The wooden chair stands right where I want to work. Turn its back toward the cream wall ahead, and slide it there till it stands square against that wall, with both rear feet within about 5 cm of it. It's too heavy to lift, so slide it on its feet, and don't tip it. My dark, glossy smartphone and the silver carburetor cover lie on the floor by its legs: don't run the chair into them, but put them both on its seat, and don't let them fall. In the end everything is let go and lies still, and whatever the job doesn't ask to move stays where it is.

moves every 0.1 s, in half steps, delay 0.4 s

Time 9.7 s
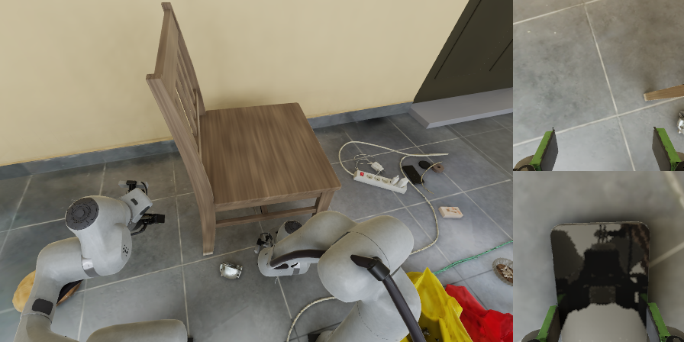C548 R527785363489599503527500596078e560627306 L410693364499588548600500503088e430647215

R493476498
R494482500
R497490500
hold
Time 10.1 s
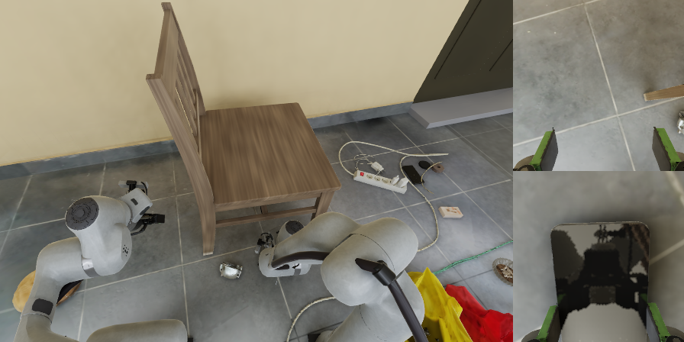C548 R527783363488599503527500596078e561626304 L410693364499588548600500503088e430647215

R498504501
R498508501
R498508501
R498508501
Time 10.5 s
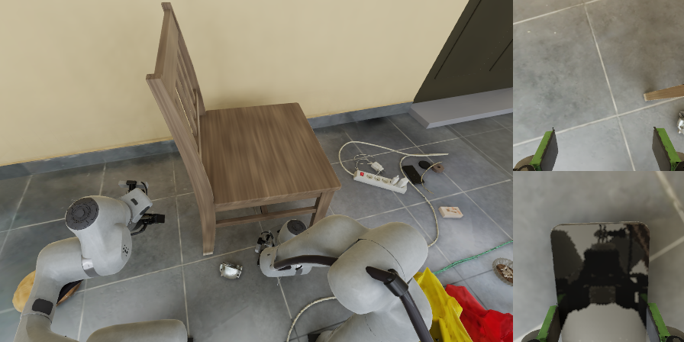C548 R526780362487599504526500596078e564624301 L410693364499588548600500503088e430647215

R500506503
R500506503
R500506503
R500506503
